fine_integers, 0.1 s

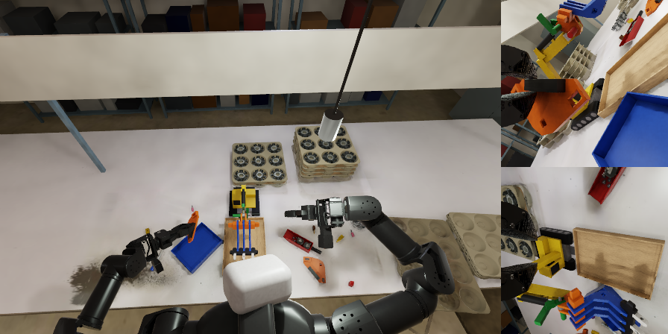R 452 -176 318, 39 49 -78, -19 87 46, 30. L 471 267 213, 56 -77 -30, 58 63 -52, 16. Camera -57 16 1258, 64 -3 -77, -5 -100 0
45179,-17582,31778,-1168,26055,6960,3006,47135,26675,21331,3602,19780,-10166,1592

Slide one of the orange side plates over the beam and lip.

45191,-17573,31791,-1168,26056,6958,3080,45801,22677,24906,3412,19001,-11747,0
